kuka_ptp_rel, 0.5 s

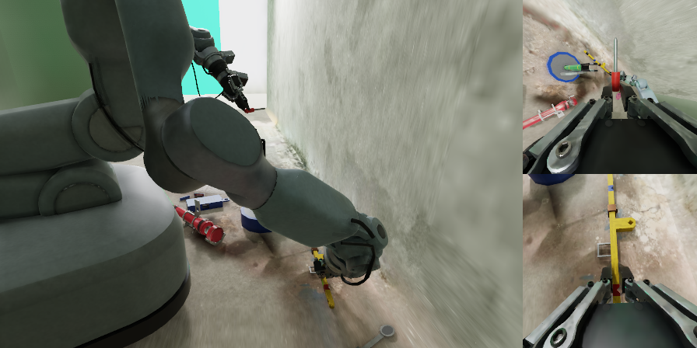R joints -62 52 12 59 -4 4 -51, 366 -317 14, 28 50 -82, 86 -50 -2, 12. L joints -31 -13 85 -130 -151 20 -23, 344 69 427, 23 -68 -70, 6 -70 71, 14. Camera -104 -749 558, 49 79 -36, 85 -52 0

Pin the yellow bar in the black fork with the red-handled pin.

R: PTP_REL {A1 -3.11, A2 -2.65, A3 1.80, A4 7.22, A5 1.57, A6 -3.81, A7 -0.50}
R: GRIP(0.0)
L: GRIP(9.7)
